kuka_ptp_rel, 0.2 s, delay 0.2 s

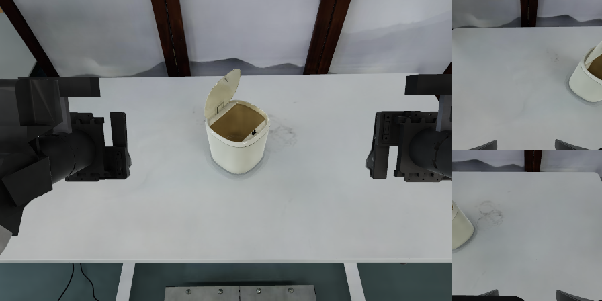R joints 1 74 71 -41 1 1, 338 -249 225, 72 -1 -69, -1 -100 0, 74. L joints -1 72 70 -40 -1 -1, 338 246 232, 75 0 -66, 0 -100 0, 74. Camera 61 23 644, 59 3 -80, 1 -100 -2

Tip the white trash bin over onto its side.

R: PTP_REL {A1 0.30, A2 3.68, A3 -0.88, A4 6.02, A5 -4.16, A6 -1.48}
R: GRIP(61.3)
L: PTP_REL {A1 -0.70, A2 2.21, A3 -1.65, A4 5.06, A5 1.89, A6 1.36}
L: GRIP(61.6)
